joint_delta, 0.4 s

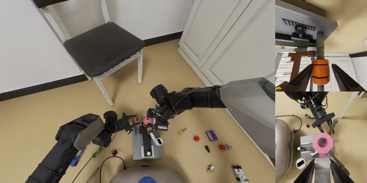R joints 35 134 -102 28 -5 -55, 366 -50 292, -3 21 -98, 100 -8 -5, 30. L joints -18 165 -84 -71 -39 -147, 410 44 168, 39 -84 -38, 91 41 1, 43. Camera 230 40 823, 51 0 -86, -1 -100 0

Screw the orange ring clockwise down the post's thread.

R500500500500500500484 L470524556355620416478
